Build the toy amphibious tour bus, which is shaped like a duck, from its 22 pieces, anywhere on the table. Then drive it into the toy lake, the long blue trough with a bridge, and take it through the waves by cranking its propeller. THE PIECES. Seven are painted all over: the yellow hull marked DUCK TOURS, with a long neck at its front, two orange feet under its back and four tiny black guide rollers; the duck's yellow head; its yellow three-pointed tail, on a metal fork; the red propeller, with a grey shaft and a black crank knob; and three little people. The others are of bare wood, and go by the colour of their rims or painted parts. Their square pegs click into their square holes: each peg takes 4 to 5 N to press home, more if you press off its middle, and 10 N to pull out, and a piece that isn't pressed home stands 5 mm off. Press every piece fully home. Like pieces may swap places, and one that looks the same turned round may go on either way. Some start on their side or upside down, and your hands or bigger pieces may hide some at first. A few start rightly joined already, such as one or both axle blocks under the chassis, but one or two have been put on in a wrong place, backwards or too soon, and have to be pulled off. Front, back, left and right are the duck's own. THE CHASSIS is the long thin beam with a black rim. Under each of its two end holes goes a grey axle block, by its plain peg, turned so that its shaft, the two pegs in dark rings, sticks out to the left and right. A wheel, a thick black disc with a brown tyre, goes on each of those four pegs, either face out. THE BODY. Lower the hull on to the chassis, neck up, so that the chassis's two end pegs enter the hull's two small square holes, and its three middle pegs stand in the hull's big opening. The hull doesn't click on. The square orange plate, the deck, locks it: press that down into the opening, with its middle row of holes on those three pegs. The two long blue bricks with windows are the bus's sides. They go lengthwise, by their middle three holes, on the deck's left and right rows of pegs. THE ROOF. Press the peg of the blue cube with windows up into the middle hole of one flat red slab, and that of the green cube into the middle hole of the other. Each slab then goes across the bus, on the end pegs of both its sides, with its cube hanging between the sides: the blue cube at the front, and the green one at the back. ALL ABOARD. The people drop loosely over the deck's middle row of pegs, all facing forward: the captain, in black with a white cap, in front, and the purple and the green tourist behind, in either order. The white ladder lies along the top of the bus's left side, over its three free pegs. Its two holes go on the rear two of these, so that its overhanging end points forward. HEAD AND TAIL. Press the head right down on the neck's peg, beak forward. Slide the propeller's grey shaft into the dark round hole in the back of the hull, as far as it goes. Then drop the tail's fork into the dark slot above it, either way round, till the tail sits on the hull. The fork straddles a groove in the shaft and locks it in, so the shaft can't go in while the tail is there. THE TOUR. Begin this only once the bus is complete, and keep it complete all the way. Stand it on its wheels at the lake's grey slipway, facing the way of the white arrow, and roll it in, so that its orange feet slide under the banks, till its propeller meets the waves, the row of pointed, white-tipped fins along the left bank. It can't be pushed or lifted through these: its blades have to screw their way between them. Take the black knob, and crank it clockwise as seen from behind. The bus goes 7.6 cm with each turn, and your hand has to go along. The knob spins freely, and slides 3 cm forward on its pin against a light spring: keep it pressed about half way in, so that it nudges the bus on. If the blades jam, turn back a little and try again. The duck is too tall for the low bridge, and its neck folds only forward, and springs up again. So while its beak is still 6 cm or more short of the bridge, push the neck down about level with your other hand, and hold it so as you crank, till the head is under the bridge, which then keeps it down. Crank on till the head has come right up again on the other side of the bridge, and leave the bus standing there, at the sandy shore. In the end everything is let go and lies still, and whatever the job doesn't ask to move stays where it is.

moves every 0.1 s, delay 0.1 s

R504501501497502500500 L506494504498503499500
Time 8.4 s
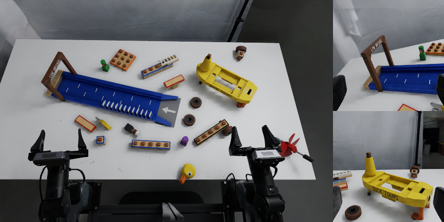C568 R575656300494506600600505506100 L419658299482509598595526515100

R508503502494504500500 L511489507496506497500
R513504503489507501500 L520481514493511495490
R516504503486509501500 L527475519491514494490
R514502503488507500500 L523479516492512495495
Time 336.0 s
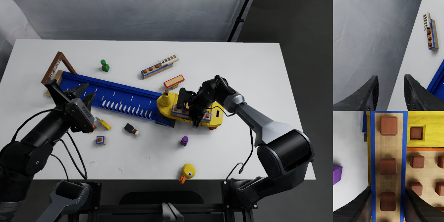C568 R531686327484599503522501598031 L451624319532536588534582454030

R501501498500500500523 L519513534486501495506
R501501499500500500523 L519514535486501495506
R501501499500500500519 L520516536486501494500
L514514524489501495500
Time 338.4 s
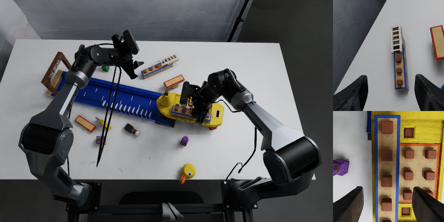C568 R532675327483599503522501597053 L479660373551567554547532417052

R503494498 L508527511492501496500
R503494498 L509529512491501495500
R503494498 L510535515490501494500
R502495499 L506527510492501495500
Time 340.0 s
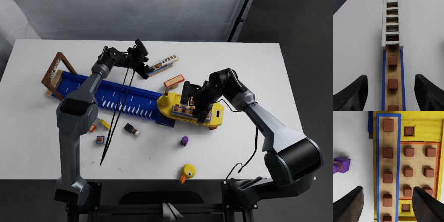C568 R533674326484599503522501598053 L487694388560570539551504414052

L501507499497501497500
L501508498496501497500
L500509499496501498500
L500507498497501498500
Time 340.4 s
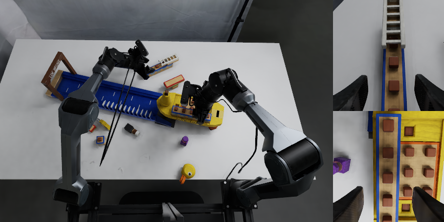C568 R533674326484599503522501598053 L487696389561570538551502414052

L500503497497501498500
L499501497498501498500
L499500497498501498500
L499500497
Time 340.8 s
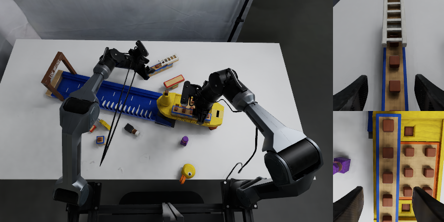C568 R533674326484599503522501598053 L488698389561570538551502414052

L499501496
L499501496
L499501496
L499501496497501499500
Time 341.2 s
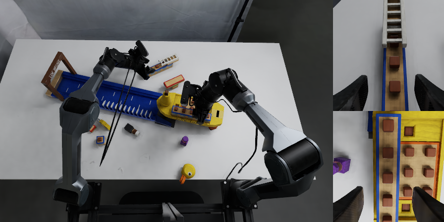C568 R533674326484599503522501598053 L488697389561570538551502414052

L499501496497501499500
L499501497
L499500497
L499500498
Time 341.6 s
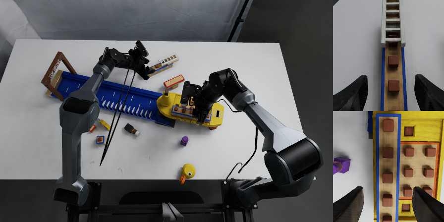C568 R533674326484599503522501598053 L488698389561570537551501414052

L499500498
L499500498
L499500498
L499500498
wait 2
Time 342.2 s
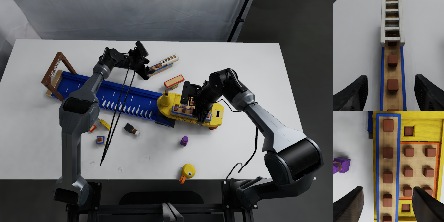C568 R533674326484599503522501598053 L488698388562570536550500414052

hold
hold
L504503501
L508507502
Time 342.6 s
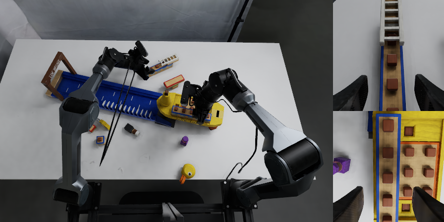C568 R533674326484599503522501598053 L487698388562570536550499414052

L513513504
L517517506
L520517505
L519516506
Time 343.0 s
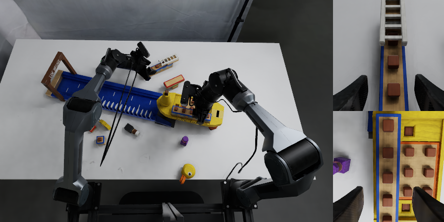C568 R533674326484599503522501598053 L490702389562570534550498414052

L515512506
L511509506
L508506505
L507504504
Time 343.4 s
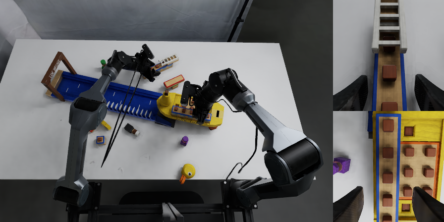C568 R533674326484599503522501598053 L494706391563570534550496414052

L505502503
L504501502
L503500502
L503500502
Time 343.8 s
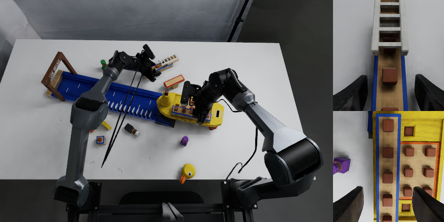C568 R533674326484599503522501598053 L495707391563570534550497414052

L503500502
L503500502
L503500501502501501460
L503500501501501501460
L503500501501501501463
L503501500501500501470
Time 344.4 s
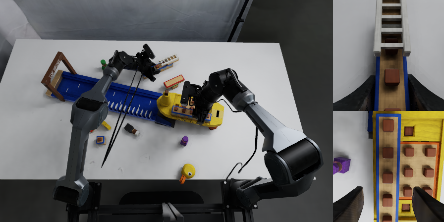C568 R533674326484599503522501598053 L495707392563570534550497414031

L503501499501500501470
L502501499501500501470
L502496499
L502491499
L502482499
L502473499
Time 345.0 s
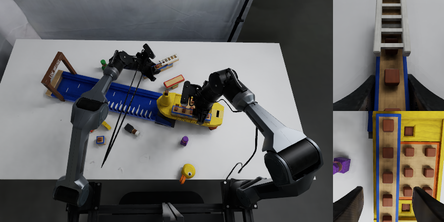C568 R533674326484599503522501598053 L495707392563570534551496414031

L502471499
L503471500503501500490
L503477500504501500490
L503483501504501500490
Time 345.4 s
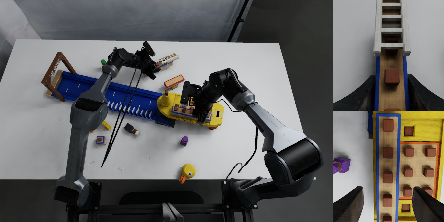C568 R533674326484599503522501598053 L495702391562571533551495414031

L503487501503501500490
L503489501
L503489501
L503490501
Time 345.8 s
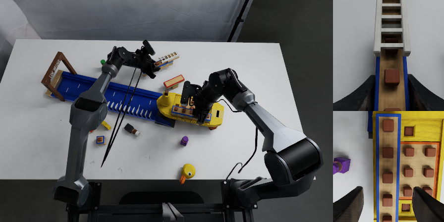C568 R533674326484599503522501598053 L495701391562571533550496414031

L502491501
L502491501
L503491501
L502491501
L502491501
L502492501
L502492501
L502492501
L502492501
L502492501
L502492501
L502492501
L502493501
L503495501
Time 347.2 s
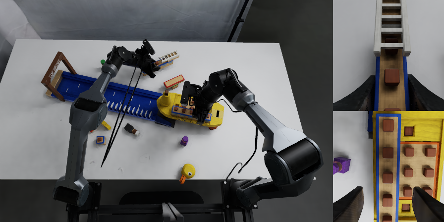C568 R533674326484599503522501598053 L495700391562571533550497414031

L503495500
L502495500
L502496500
L502496500
L502497500
L502497500
L502497500
L502497500
L502497500
L502497500
L502497500
L502497500
L502498500
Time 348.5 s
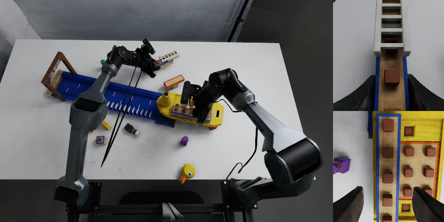C568 R533674326484599503522501598053 L495699391562570534550497413031

hold
hold
hold
hold
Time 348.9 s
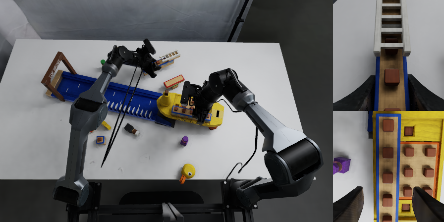C568 R533674326484599503522501598053 L496698391563570534550498413031

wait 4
R497499499499504500500 L496490499501497501490
R495498498499508501500 L494480498502494502490
R493497498498511502500 L491468496504492502490
R491496497498513503500 L490460494505490502490
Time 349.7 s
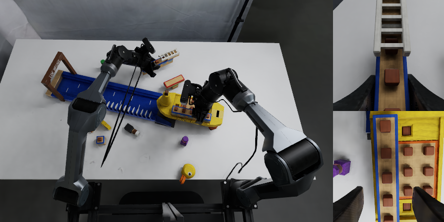C568 R533673326483599503526501597053 L494696391561571536552499414031

R491496497498513503500 L489462493505490502490
R490496497498514503500 L488464490505490502490
R489496497498514504500 L486465488506490501490
R488495496498515504500 L485465486506490501490
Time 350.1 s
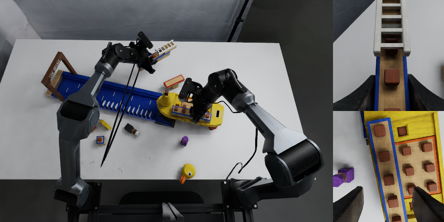C568 R532673326483598504542504591053 L491681388554570548561507421031

R490496496499510503500 L489476491504493501490
R490497497498510504500 L489476489504493500490
R489497497498512504500 L486475485504492500490
R488497496498514505500 L484471480505491500490
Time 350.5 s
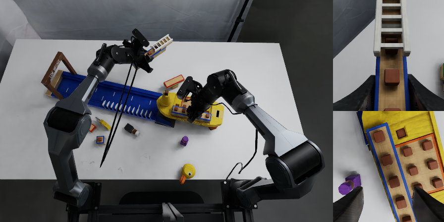C568 R530672325481598504554507584053 L487672384548568556567512427031

R490497497498510504500 L489478487505493500490
R490498498498510504500 L488478486505494500490
R489498497498512504500 L485479482506493500490
R488498497497515504500 L481476476506492499490
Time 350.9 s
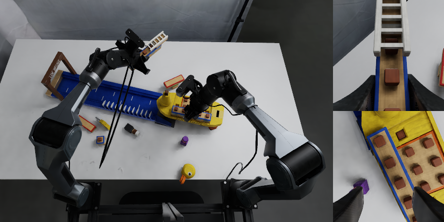C568 R529671324480598504564510576053 L482663378544565563573516433031

R490498498499511504500 L487481484505494499490
R490498498499510504500 L486482483505495499490
R489498497498511504500 L484483479506494499490
R488498496497514505500 L481482472506493499490
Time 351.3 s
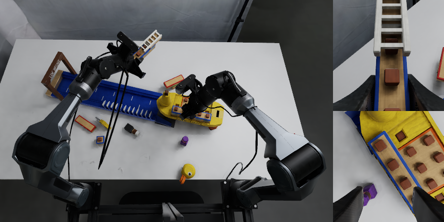C568 R527670323478597505573513567053 L477656370540561569577519439031

R490499497498510504500 L487485482505495499490
R490499497498510504500 L486486481506495498490
R490500496497512504500 L484488476506495498490
R489500495496514504500 L480488469507495498490
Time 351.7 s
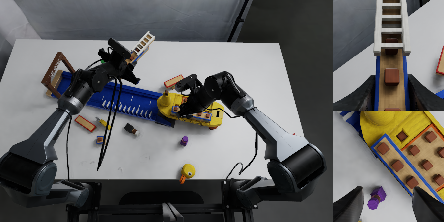C568 R526669322476597505581517556053 L472650362536556575580522445031

R491500496498510504500 L486491479505496499490
R491500496498510504500 L486493479505496499490
R490500496497512504500 L484495474506496498490
R489500495496514504500 L481496468506496498490
